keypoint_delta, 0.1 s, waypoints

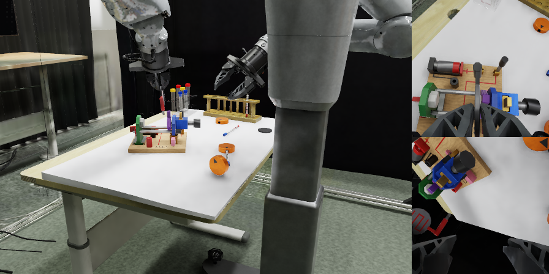R 51 197 998, -73 64 -26, 62 45 -64, 50. L -134 196 1018, 3 82 57, 99 -9 8, 4. Camera 389, 0 32 95, 100 0 0

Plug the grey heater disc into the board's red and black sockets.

R500500499497499503503503498 L474519524488514480496510484
